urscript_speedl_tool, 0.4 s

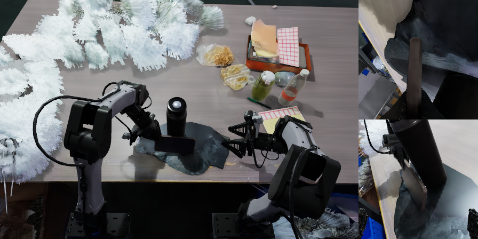R 191 678 355, -90 30 32, 43 41 81, 94. L -54 774 386, 58 71 -39, 1 47 88, 10. Camera 840, 2 85 53, 100 -3 0

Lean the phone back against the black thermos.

speedl(in_tool([-0.001, 0.000, 0.000, 0.00, 0.00, 0.00]), a=5) # right
rq_move(0) # right
speedl(in_tool([0.001, 0.001, 0.000, 0.00, 0.01, 0.00]), a=5) # left
rq_move(255) # left
